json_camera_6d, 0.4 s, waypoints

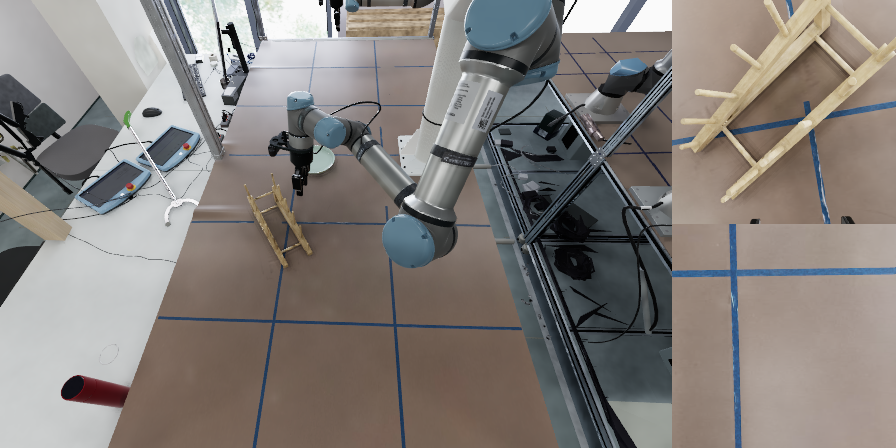R 14 -1162 1822, 9 54 83, 3 -84 54, 88. L -118 -125 1072, -6 71 70, 20 -68 70, 58. Camera 1013, -3 -58 -82
{"right": {"position": [0.014, -1.162, 1.822], "rotation": [-0.996, 0.022, 0.092, 0.032, -0.838, 0.544], "gripper": 0.088}, "left": {"position": [-0.118, -0.125, 1.072], "rotation": [-0.978, -0.184, 0.097, 0.198, -0.683, 0.703], "gripper": 0.058}}

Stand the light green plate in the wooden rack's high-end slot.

{"right": {"position": [0.014, -1.162, 1.822], "rotation": [-0.996, 0.022, 0.092, 0.032, -0.838, 0.544], "gripper": 0.088}, "left": {"position": [-0.111, -0.179, 1.128], "rotation": [-0.978, -0.182, 0.101, 0.198, -0.658, 0.727], "gripper": 0.058}}
